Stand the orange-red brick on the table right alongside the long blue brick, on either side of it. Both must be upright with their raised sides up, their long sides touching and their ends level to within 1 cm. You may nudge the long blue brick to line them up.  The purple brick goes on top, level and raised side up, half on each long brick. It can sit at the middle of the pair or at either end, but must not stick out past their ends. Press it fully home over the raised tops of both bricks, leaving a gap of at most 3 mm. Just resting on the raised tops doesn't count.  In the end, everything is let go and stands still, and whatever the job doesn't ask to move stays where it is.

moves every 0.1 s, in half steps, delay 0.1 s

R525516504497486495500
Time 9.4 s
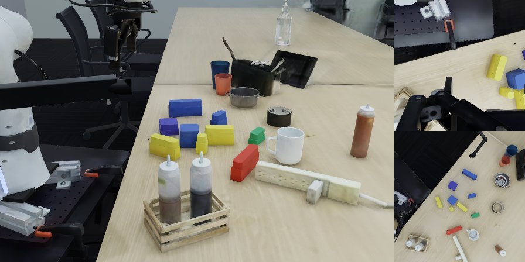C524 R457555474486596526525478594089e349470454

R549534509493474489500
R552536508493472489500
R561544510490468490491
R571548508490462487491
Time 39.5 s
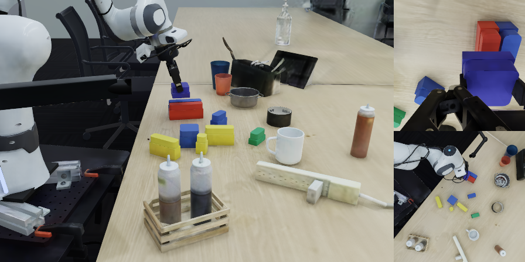C524 R486608588528596506484498599057e414478505

R520520529
R517518524
R514514521
R512512520
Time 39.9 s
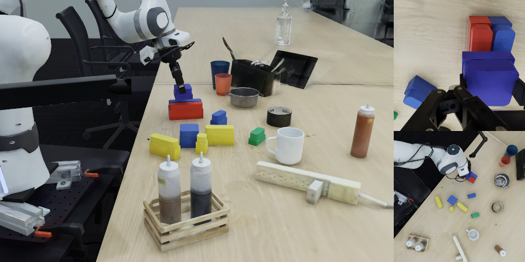C524 R488611592528596506484499599057e416482509

R512510517
R510508516
R512508514
R510504510
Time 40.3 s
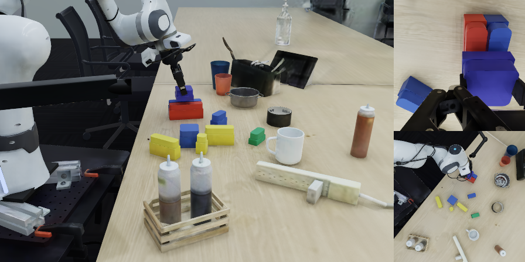C524 R489613594529596506484499599057e417485511

R508500506
R505498504
R504496501
R503496502
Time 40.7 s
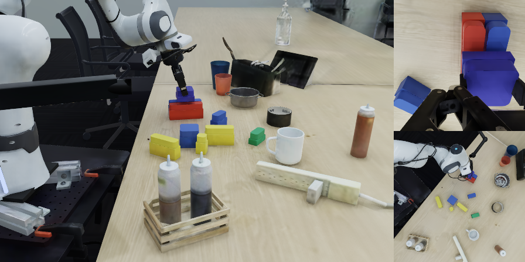C524 R489614595528596505484500599057e417486512

hold
hold
hold
hold
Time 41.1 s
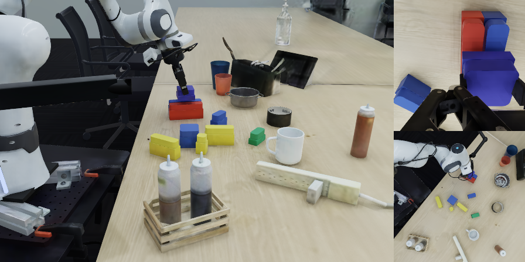C524 R490613596528596504485501599057e417486512

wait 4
R498504499
R498510496
R498516496
R498518499
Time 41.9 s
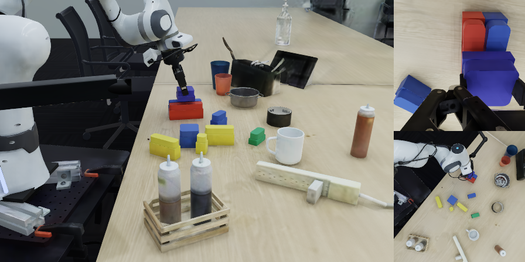C524 R489614595528596503485501599057e417486512

R498520499
R500518503
R502518504
R503520505
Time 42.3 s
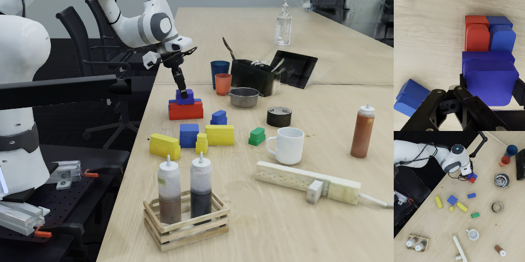C524 R489617594527596502484502599057e418487513

R502520507
R503524505
R502526504
R500526503
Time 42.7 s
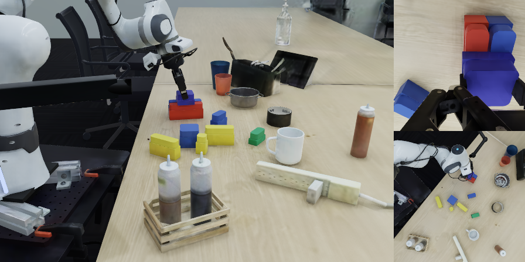C524 R489618595528596503484501599057e418488513

R499526502
R498524499
R498522499
R498522499
R498522499
R498522499
